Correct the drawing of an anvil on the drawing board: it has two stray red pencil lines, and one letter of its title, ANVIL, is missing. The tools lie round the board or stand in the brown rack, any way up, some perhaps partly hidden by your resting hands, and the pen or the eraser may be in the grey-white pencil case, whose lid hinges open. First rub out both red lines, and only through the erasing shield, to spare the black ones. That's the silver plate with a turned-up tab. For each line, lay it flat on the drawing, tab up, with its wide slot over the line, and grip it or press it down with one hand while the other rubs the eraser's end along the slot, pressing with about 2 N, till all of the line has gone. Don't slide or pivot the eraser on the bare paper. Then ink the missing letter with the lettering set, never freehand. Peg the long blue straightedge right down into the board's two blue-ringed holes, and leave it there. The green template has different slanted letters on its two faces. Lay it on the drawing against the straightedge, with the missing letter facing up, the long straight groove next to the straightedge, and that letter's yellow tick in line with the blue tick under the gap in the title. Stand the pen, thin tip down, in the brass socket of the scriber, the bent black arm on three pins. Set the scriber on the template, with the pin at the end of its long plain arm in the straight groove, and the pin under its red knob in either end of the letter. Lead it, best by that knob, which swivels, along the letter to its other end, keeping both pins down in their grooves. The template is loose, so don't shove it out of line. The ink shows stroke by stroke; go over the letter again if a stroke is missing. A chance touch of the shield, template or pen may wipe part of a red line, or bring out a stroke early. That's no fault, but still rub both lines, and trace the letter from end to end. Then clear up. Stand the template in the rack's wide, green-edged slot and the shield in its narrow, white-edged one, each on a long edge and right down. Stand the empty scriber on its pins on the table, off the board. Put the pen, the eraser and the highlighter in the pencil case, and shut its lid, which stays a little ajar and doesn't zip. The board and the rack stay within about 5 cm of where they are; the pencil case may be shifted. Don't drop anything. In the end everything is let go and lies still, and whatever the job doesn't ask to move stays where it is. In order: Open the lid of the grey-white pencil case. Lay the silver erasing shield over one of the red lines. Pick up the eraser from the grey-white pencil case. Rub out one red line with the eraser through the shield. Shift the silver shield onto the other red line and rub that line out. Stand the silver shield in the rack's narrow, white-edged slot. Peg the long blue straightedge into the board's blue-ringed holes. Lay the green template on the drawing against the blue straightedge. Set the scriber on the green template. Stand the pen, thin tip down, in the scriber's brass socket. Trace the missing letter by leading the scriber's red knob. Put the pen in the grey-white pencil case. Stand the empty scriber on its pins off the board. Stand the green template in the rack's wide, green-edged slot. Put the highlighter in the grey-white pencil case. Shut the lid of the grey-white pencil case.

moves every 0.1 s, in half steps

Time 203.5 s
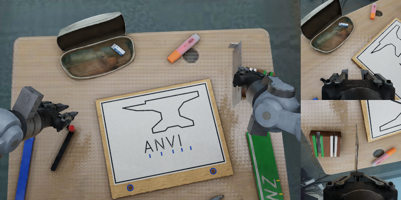C574 R569800360494577563401485508002e642702269 L452803327534586538583491445032e385679243

R559518511499516482498 L458520467485484509500
R563520511500518480498 L455520462483482509500
R556518508499514482498 L458518469485484509500
R532526505501508490498 L458518469485484509506
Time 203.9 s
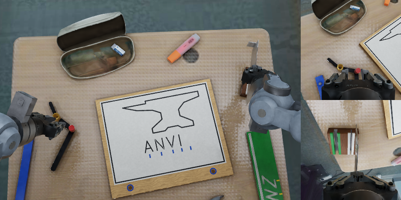C574 R579803362509577563402497517002e640703271 L444806321526591532589491455032e384680240

R518536501500506496498 L451520464481482511506
R514536497 L456518468485486509500
R510520499 L456518472485484509500
R508508501 L445524462481480511500
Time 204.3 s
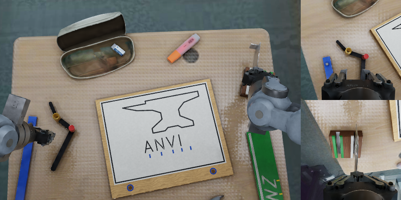C574 R581808362511577563402498520002e639705272 L436810313516596523594492467037e384680239

R504504500 L454520470485486509500
R504504498 L454522468485484509500e503490514
R502504498 L451522466483482511500e505488518
R502504498 L452518472485486511500
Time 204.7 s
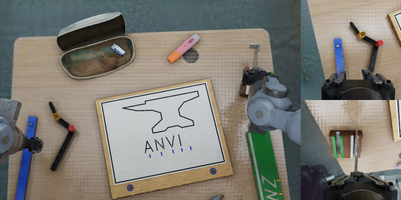C574 R581808362511577563402498520002e639705272 L426815305508599512598495480037e384678241

R504504498 L473510490494492506500
R504504498 L477510488494494504506
R504504498 L475512484492492505506e506484523
R504504498 L475512484494492506505e508480527
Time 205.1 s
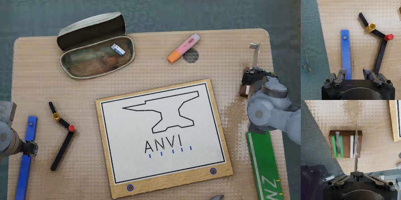C574 R581808362511577563402498520002e639705272 L421817301504600505599497487043e385677243

R504504498 L478504494496494506500
R504504498 L480504494496494504500
R504504500 L484504495496496504500
L485506493496496504500e510482525
